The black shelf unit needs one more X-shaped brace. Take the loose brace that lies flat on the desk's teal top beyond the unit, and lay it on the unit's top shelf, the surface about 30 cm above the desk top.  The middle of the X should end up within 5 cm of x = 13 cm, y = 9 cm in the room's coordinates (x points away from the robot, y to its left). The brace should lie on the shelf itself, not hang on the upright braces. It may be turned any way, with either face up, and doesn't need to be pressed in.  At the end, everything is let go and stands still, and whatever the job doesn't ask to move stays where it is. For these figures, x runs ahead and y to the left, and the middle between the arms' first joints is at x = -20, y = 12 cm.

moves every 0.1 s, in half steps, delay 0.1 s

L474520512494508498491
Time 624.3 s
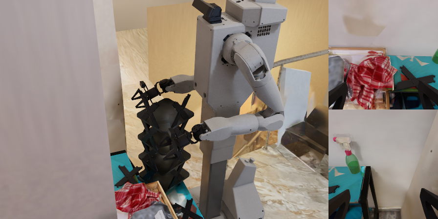C534 R454793705412536469467502594089e606780752 L494793593412537471467496594089e642780650

L453544519489516494491
L426568529484528492494
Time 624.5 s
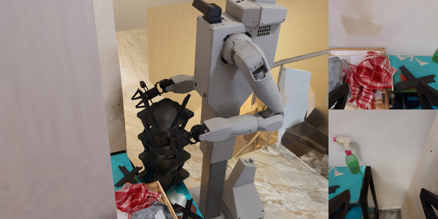C534 R454793705412536469467502594089e606780752 L491796595411537473470498595083e641781648

L415574529479534493500
L417576525476536491500
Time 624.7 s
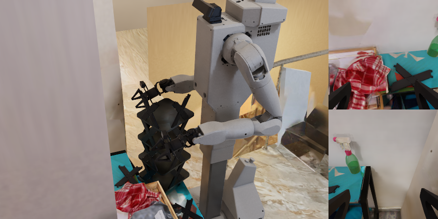C534 R454793705412536469467502594089e606780752 L483803599409538481481504598080e637783641

L423572526476536491500
L431568522476536489500
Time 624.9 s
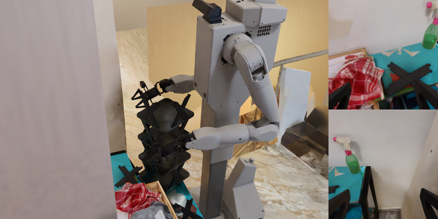C534 R454793705412536469467502594089e606780752 L475811603409539490495512599080e631785632

L436566519478538490500
L444558514478538490500
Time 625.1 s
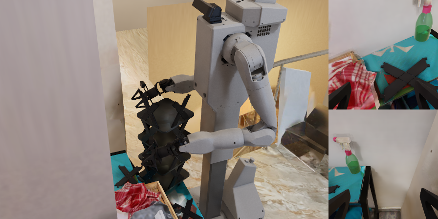C534 R454793705412536469467502594089e606780752 L468818608409542500509519598080e625787623

L450554510476536489500
L457550508477536487500
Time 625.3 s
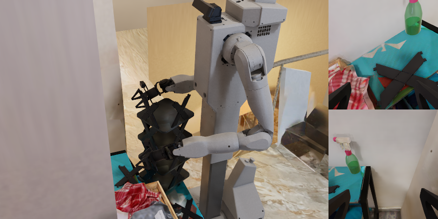C534 R454793705412536469467502594089e606780752 L463824610412546510523526594080e619787615

L460544511478536486500
L466538505476536485500
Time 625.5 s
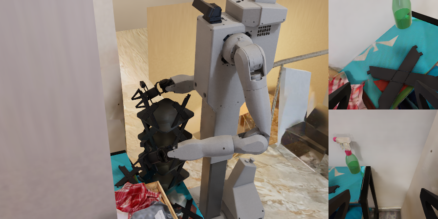C534 R454793705412536469467502594089e606780752 L459830613416551518538531588080e613786608

L468532501476536485500
L472526496478534484500
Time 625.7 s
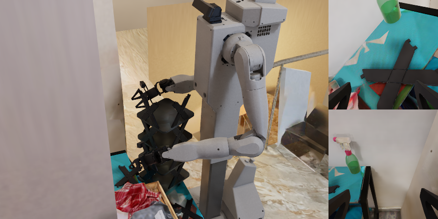C534 R454793705412536469467502594089e606780752 L457834616422558525551534579080e606785602

L474522495478532484500
L476516496476530483500
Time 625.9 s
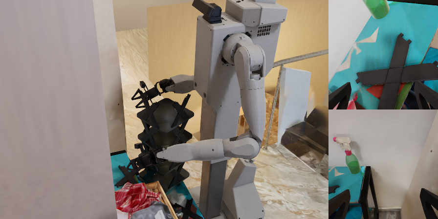C534 R454793705412536469467502594089e606780752 L455838617430565530563536569080e600783596

L478516496477530481500
L480512495480530480500
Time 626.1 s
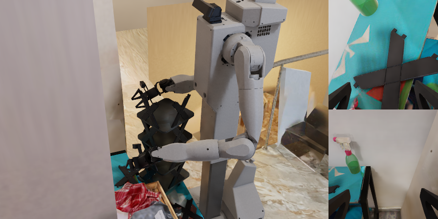C534 R454793705412536469467502594089e606780752 L453840618438572533573536558080e594781592

L482508491478528479500
L482504491477528481500
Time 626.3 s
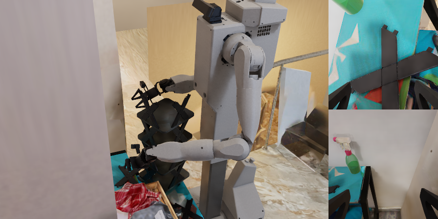C534 R454793705412536469467502594089e606780752 L453842619449579534582533546080e587779589

L483504494477528481500
L485504495478528479500
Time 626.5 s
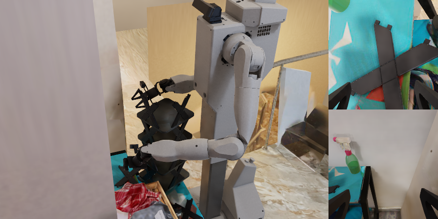C534 R454793705412536469467502594089e606780752 L452844619459585532589530535080e580777586

L485502495478528477500
L482500496476528477500
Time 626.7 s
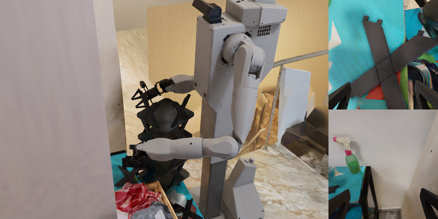C534 R454793705412536469467502594089e606780752 L453846618470591529594524523080e574774584

L480496501476528477500
L481494506478524477500
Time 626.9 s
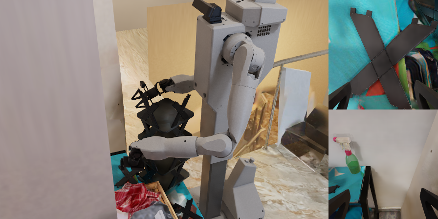C534 R454793705412536469467502594089e606780752 L453847617482596523598516511080e567771583

L483494507480522478500
L487494506485514484500
